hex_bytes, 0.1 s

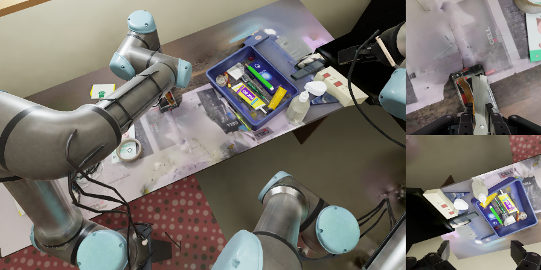R 368 524 424, -3 88 48, -100 2 -9, 87. L -183 863 584, 0 100 -1, -100 0 -5, 21. Camera 957, -2 92 39, 100 2 0

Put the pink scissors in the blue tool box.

80080080080080080001C7DD77D7E0800800800FFF
